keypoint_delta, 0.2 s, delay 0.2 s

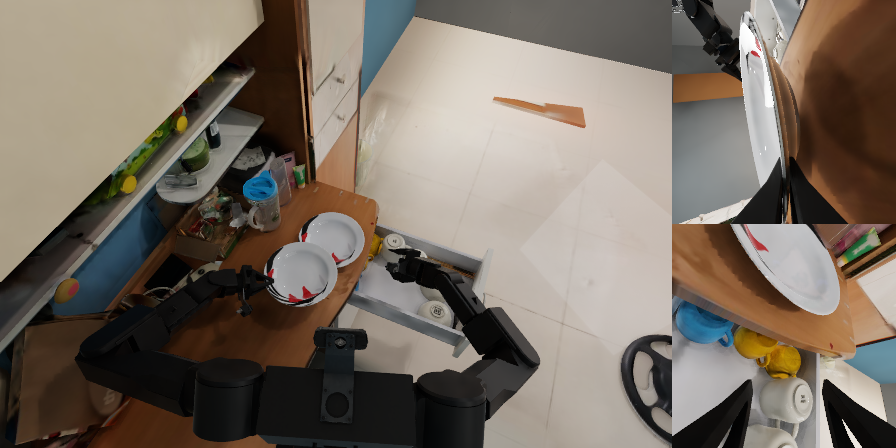R 179 1151 656, -63 49 60, 18 -66 73, 54. L -200 1108 552, 89 38 24, -36 92 -13, 4. Camera 1199, 0 82 57, 100 0 0

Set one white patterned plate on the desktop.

R524495501499517486534514524 L477510457505491501501499499
